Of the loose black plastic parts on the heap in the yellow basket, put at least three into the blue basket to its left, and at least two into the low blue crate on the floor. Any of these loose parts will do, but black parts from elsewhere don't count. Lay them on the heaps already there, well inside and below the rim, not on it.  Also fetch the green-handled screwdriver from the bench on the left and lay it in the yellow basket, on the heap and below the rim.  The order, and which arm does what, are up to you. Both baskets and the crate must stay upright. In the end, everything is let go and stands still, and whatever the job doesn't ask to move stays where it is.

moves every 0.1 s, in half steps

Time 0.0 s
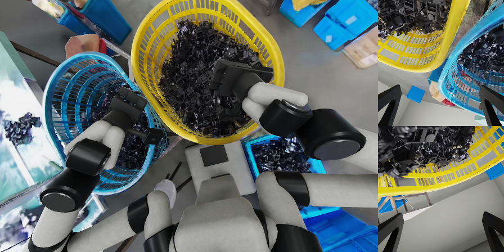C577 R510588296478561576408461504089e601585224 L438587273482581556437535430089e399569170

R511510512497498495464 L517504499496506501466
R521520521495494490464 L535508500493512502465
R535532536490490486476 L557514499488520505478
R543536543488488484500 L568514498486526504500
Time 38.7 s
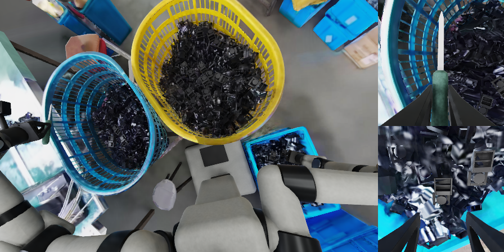C577 R614728216500600500404500527051e605595221 L337596259474589538596519521018e398563178

L623484550505540485490
L623486548505540485490
L626488547503540484490
L626490545503540484490
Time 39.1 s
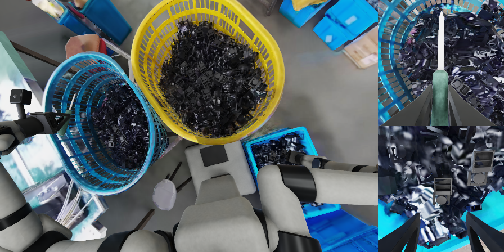C577 R614728216500600500404500527051e605595221 L361596268496590543600506496018e398561176

L630484546504540487490
L636486546504540487490
L640492543505540485490
L641494539505540485490
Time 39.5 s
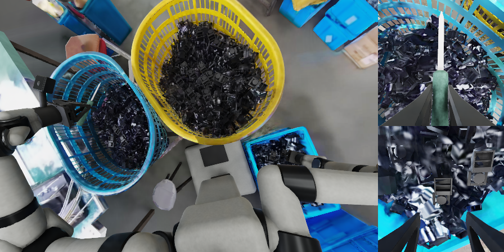C577 R614728216500600500404500527051e605595221 L386596277517589543596496471018e398562178

L639494532504542489490
L642494529505542489490
L644496523507540490490
L643498519509540492490
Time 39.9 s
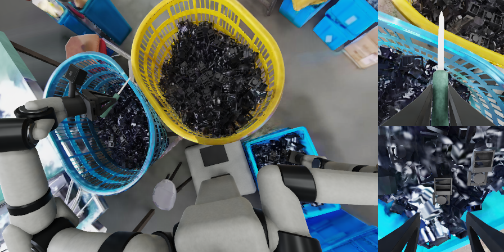C577 R614728216500600500404500527051e605595221 L414597282536586537584488447018e398566183

L639502511510538495490
L638504507510536495490
L639508499512536495490
L640510495514536496490
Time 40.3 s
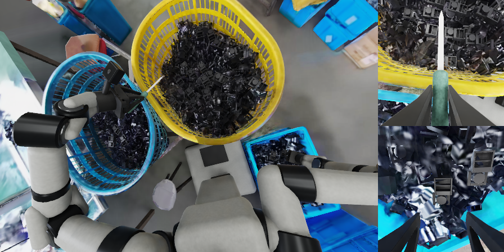C577 R614728216500600500404500527051e605595221 L440600283547582532568489428018e398572189

L640514489514536496490
L638516488514534494490
L639522482514534494490
L639524482513532493490
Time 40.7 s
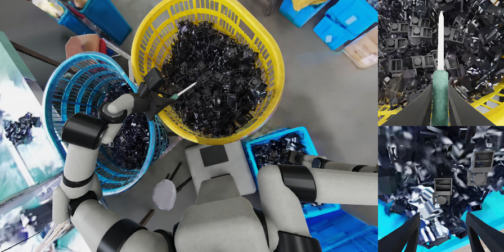C577 R614728216500600500404500527051e605595221 L467605280557578527551493414018e400581197

L636526481513532493490e522532544
L631528484515530492490e524530543
L615532485514526494490
L604532488514522494490
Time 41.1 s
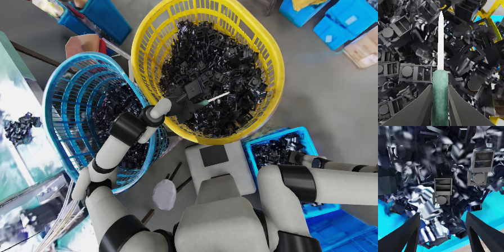C577 R614728216500600500404500527051e605595221 L491613277565573520534496406018e405589205

L579538489510516495490
L559540491508512496490
L532532497506508500490e505500504
L515526500504504499490e499488497
